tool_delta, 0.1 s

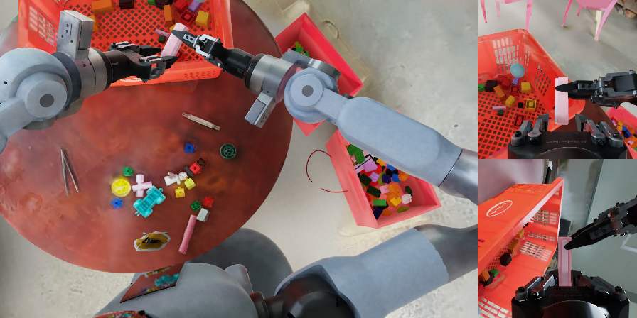R -119 734 383, -84 21 51, -30 -95 -11, 18. L -143 735 344, 47 73 49, 84 -21 -51, 42. Camera 1561, 0 98 18, 100 0 0

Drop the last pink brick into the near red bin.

R500500500500500500482 L500501496500500500501
